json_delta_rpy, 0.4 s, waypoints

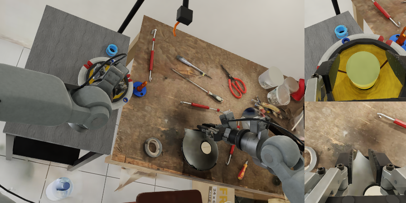R 420 -318 142, 40 25 -88, 52 -86 0, 24. L 519 34 134, 69 -28 -67, -40 -92 -3, 64. Camera 82 235 926, 40 -37 -84, 11 -89 44

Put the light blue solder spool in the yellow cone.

{"right": {"position": {"x": -0.1, "y": 0.2, "z": 0.1}, "rotation": {"roll": 0.1, "pitch": 0.0, "yaw": 0.0}}, "left": {"position": {"x": 12.8, "y": -3.6, "z": 9.6}, "rotation": {"roll": -2.2, "pitch": 0.1, "yaw": -1.2}, "grip": 0.58}}
